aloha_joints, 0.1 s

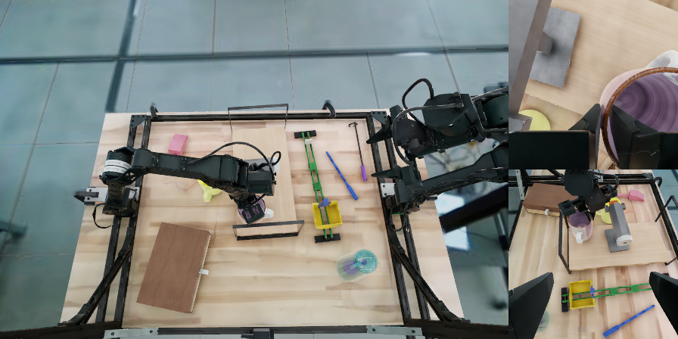R joints 0 58 96 -83 1 0, 4 -263 393, 2 72 -69, 100 -2 0, 81. L joints -4 115 100 -66 -8 -26, -2 41 142, 14 -17 -98, -91 -41 -6, 8. Camera -304 5 1036, 40 1 -92, -1 -100 -2
[-0.072, 2.016, 1.741, -1.150, -0.136, -0.459, 0.10, 0.009, 1.010, 1.668, -1.448, 0.010, 0.004, 1.00]

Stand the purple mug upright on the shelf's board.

[-0.071, 2.016, 1.717, -1.125, -0.134, -0.459, 0.00, 0.009, 1.010, 1.668, -1.448, 0.010, 0.004, 1.00]
